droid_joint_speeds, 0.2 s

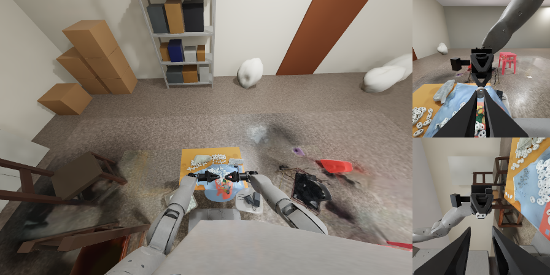R joints -9 -18 32 38 -38 -41 85, 382 -81 166, -1 100 0, -1 0 -100, 36. L joints 6 5 -17 -40 10 -46 80, 384 -22 166, 1 -100 1, -100 -1 0, 11. Torso joints -170. Base. Camera 163 60 1072, 54 1 -84, 0 -100 -2

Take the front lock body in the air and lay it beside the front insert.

[0.00, 0.00, 0.00, 0.02, 0.01, 0.00, 0.00, 0.59, 0.00, 0.00, 0.01, 0.00, -0.01, 0.00, -0.01, 0.93, 0.000, 0.000, 0.000, 0.00]
